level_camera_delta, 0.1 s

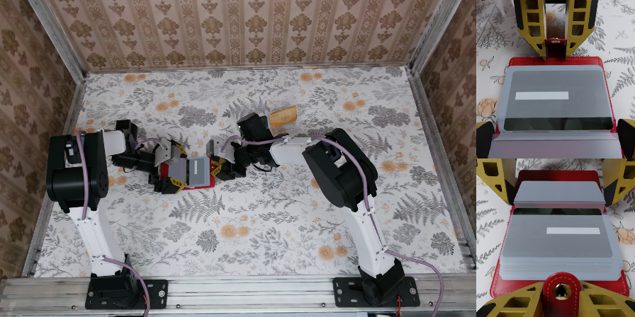R -97 927 506, -83 56 -4, -6 -1 100, 20. L -194 920 501, 84 54 4, 6 -1 -100, 93. Camera 947, -3 86 50, 100 3 0

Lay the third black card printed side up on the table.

R500498502500500500490 L504500500501500500501
